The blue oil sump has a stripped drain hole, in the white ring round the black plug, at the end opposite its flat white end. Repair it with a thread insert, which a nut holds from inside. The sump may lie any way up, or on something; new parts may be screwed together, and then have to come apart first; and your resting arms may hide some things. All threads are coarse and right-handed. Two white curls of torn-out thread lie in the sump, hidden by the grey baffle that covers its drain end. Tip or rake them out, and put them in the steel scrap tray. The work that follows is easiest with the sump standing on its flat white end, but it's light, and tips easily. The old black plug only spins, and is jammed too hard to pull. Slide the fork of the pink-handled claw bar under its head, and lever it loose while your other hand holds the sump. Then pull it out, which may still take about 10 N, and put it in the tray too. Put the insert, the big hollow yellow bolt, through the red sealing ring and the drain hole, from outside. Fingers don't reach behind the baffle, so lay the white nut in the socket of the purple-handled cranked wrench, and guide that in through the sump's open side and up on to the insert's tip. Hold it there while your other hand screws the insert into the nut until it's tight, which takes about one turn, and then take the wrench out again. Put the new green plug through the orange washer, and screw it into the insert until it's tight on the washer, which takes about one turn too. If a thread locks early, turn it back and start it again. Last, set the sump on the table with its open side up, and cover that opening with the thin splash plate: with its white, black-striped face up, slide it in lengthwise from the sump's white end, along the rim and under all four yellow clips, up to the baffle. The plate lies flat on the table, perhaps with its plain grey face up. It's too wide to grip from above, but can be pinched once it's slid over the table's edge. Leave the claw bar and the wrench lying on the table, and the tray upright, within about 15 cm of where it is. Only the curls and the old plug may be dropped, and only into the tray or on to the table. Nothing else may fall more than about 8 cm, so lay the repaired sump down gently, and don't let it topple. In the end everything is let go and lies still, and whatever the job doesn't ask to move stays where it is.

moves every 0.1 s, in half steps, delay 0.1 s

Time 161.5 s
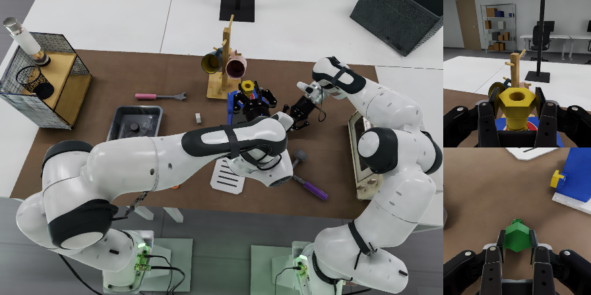C566 R567754379441556443431502573030e618658313 L520673381479507598598501521048e427627277

L497506518502492498490
L499502512500492500490
L499500510502492500490
L498500508502494500490
L498500508500494500490
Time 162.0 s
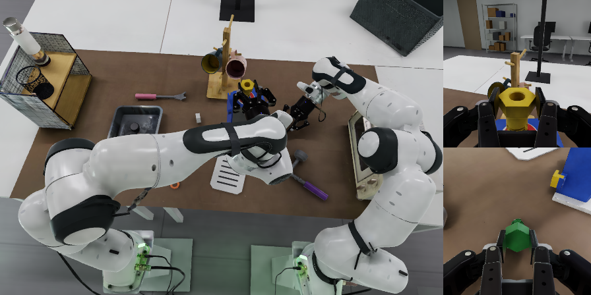C566 R568754379441557443431502573030e618658313 L520673382478507597597500522048e428628279

L500502506
L500502506
hold
hold
hold
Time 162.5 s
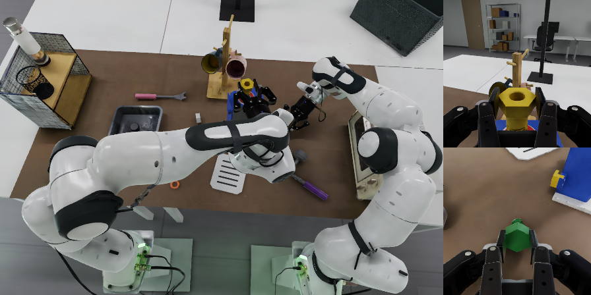C566 R568754379441557443431502573030e618658313 L520674383476507597597499525048e429629281

hold
L500496498
L500496498
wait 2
L498498500
L498498500
hold
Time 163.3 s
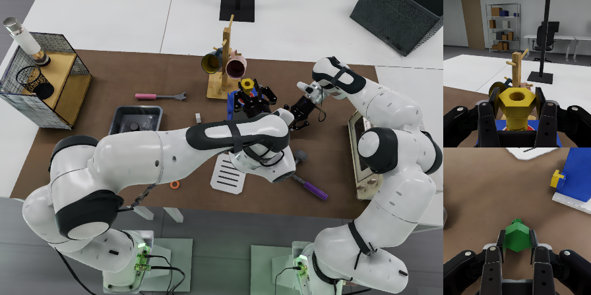C566 R568754379441557443431502573030e618658313 L520674383476507597597500524048e429629281

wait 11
L500504498
L502508498
L504514498498500502490
L504518498
L504524498
L504528500
L502530502
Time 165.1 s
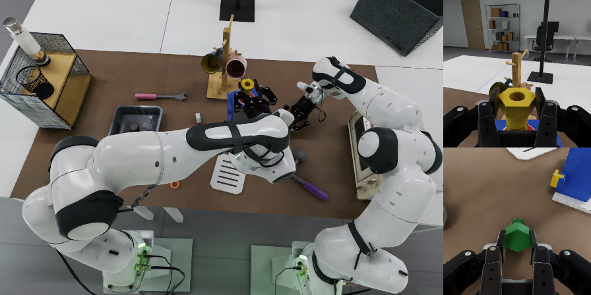C566 R568754379441557443431502573030e618658313 L520674383476507597597501524048e429629281

L502528506
L498524504500488498490
L496520500500478498490
L502520498500490496490
L512522497498508496490
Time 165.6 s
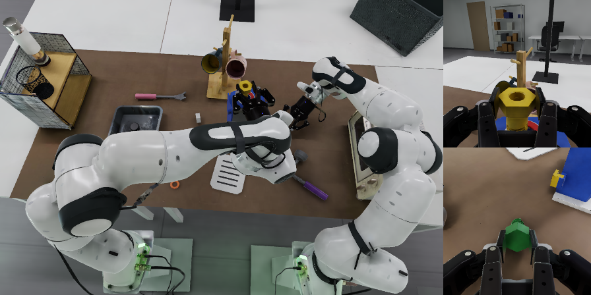C566 R568754379441557443431502573030e618658313 L519676382471506595596502529048e430630282

L514524501496522494490
L514526501496530496490
L504518500500514496490
L496512498502494496490
L496512498502480496490
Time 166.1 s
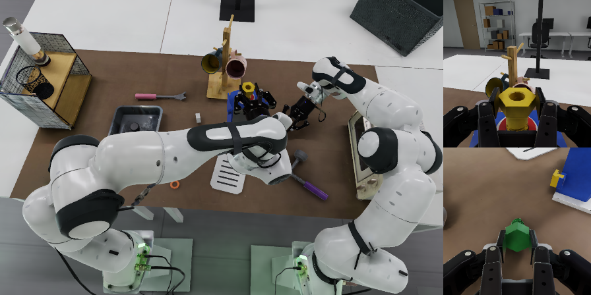C566 R568754379441557443431502573030e618658313 L521678383479508597598503521048e429629282

L498516502502472494490
L504522506498488494490
L507528512496504492490
L505528510496518494490
L502524504496528494490
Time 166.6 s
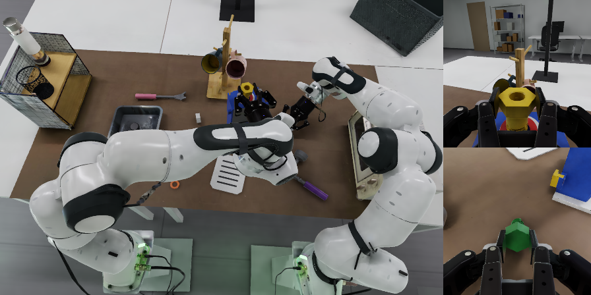C566 R568754379441557443431502573030e618658313 L521679383474507596597503526048e431631284

L496516496500512496490
L491510489502496496490
L497510486502480496490
L499514490502470494490
L506520500500486494490
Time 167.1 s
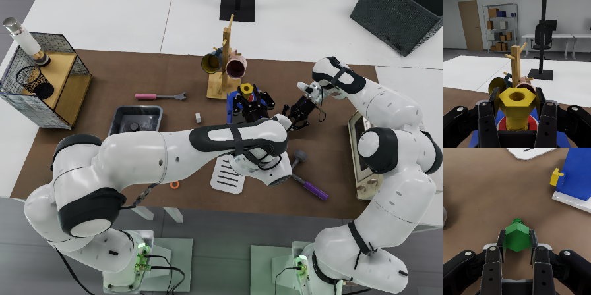C566 R568754379441557443431502573030e618658313 L520678382474505596597503526048e430630283

L512528507496504494490
L505534512496508494490
L502536508496506494490
L500536502496506494490
L500534500498504494490
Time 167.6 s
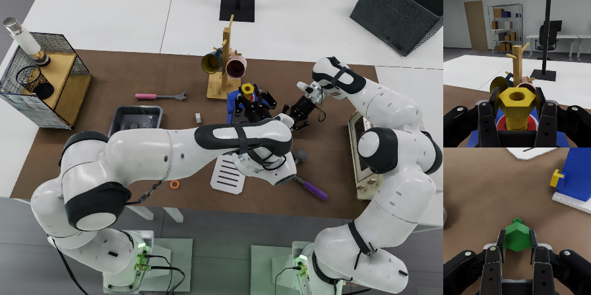C566 R568754379441557443431502573030e618658313 L521681383474507596597503526048e432631285

L500534500498502494490
L500530500
L500536500
L498540500
L498538500
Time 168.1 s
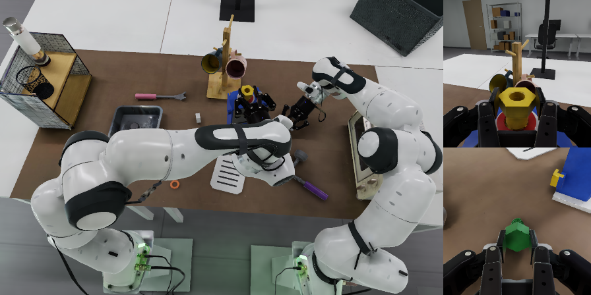C566 R568754379441557443431502573030e618658313 L521683383475507596597502525048e432631285

L498538500
L498538498
L498536498
L498530498
L498526498
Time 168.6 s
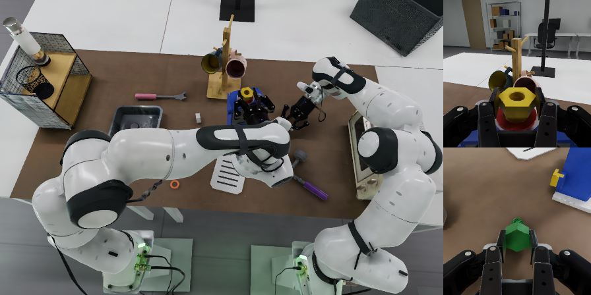C566 R568754379441557443431502573030e618658313 L521686383475508597597502525048e432632286

L498522498
L498522498
L498522498
L498520500
R498498498 L500514500
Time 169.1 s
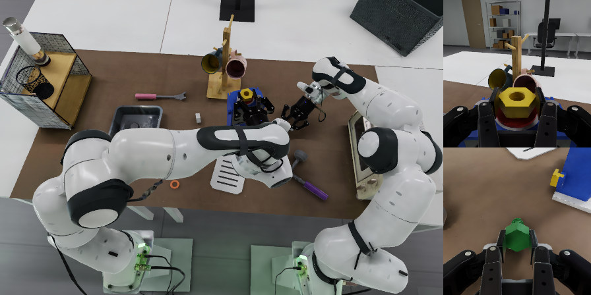C566 R568754379441557443431502573030e618658313 L521688383475508597597501525048e432632286

R498498496 L500506500
R498498496 L500504500
R498498496 L500504500
R498498498 L500504500
R498498498 L500504500
R500498498 L500504500
R500498498 L500504500
R500498498 L500504500
R500498498 L500504500
L500504500
R500498498500500500518 L500504500500500500517
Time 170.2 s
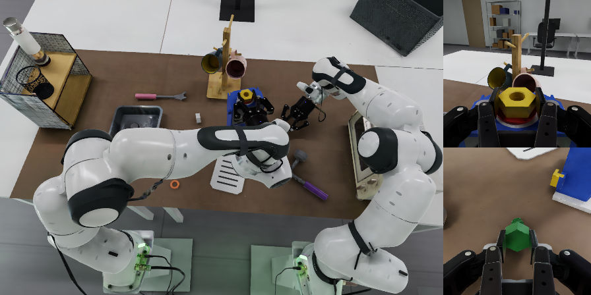C566 R568754379441557443431501573030e618658313 L521688383475508597597500525048e432632287

R500498498500500500518 L500504500500500502517
R500498498500500500518 L500504500500500502517
R500494500500500500511 L500502500500500500512
R502490504 L500490500
R502488506 L504490500
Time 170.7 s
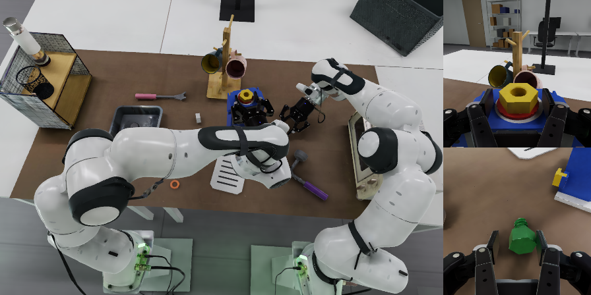C566 R567755378441556442431502572048e618658313 L520690383475508596597501525065e432633287

R502488506 L502490500
R502490504 L502490500
R500492504 L502490502
R500496502 L500490502
L500490502
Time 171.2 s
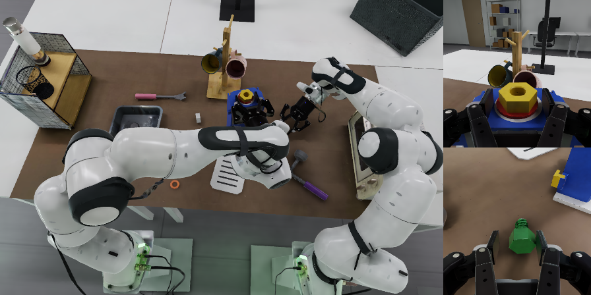C566 R567754379441557443431501572048e618657313 L521690383475509596597501525065e432633287

L500490502
R515476513 L507484476
R530454524496502498500 L511478451
R534450526 L511480445
R533450508493506484500 L479466459494488494500
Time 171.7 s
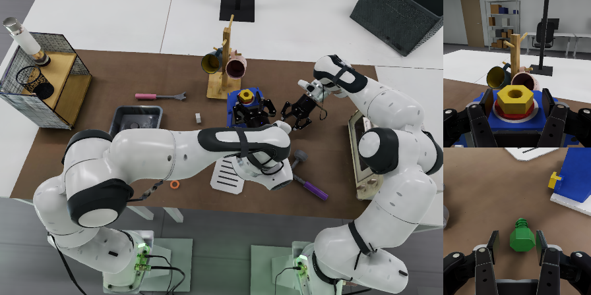C566 R569749381441558444432501573048e618656312 L523687379477508597597499524065e432632286

R525458488488508473500 L451454479489476489500
R517468477488508471500 L442454496487474489500
R510472461488508465500 L433450512485472485500
R505478448485508459500 L427454524481472483500
R505484446488508461500 L433464524479474483500
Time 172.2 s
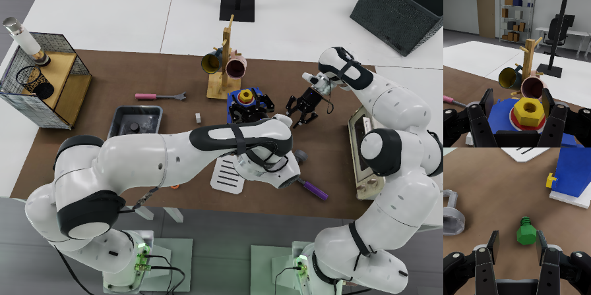C566 R572743381447563444437515576048e616652309 L514678378464517592592491537065e429629280

R504486440487512457500 L431468526475476479500
R506486436489514451500 L429474524468476476500
R512488431491518446500 L425478523464476470500
R514488427492520442500 L423478521462476468500
R515486425494524442500 L425482517462478466500
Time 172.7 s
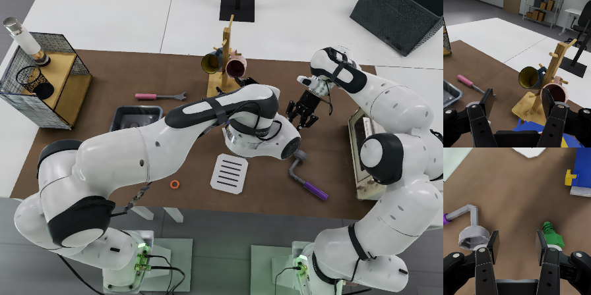C566 R572739371461571441449537578048e610643302 L500673383454539580582483555065e425626276

R519486425498526442500 L429488514462480464500
R525488422500526442500 L432494510462482464500
R529488422503528444500 L432500510462484464500
R531490420505530444500 L434504508462486462500
R531492420507530445500 L436508508462488462500
